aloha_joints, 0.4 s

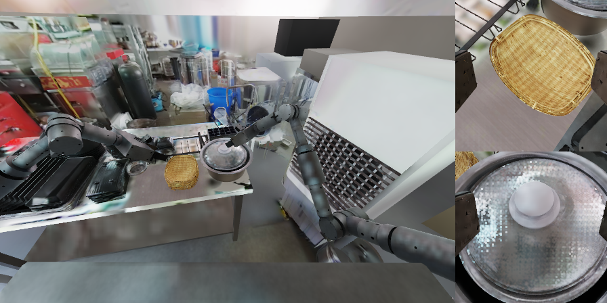R joints 143 -110 -74 -82 20 88 -26, 664 -34 213, 45 52 -73, 75 -66 -1, 74. L joints 65 69 -75 -120 -45 77 -15, 560 286 225, 49 -42 -76, -65 -76 0, 77. Torso joints 222. Base. Camera 81 0 655, 75 0 -66, 0 -100 1
[1.129, 1.204, -1.306, -2.102, -0.779, 1.347, -0.265, 0.98, 2.493, -1.927, -1.289, -1.431, 0.350, 1.532, -0.456, 0.95, 0.222, 0.000, 0.000, 0.000]

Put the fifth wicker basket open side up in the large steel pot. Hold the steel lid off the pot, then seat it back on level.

[1.129, 1.204, -1.306, -2.102, -0.779, 1.347, -0.266, 0.99, 2.532, -1.920, -1.285, -1.379, 0.369, 1.533, -0.489, 0.93, 0.222, 0.000, 0.000, 0.001]
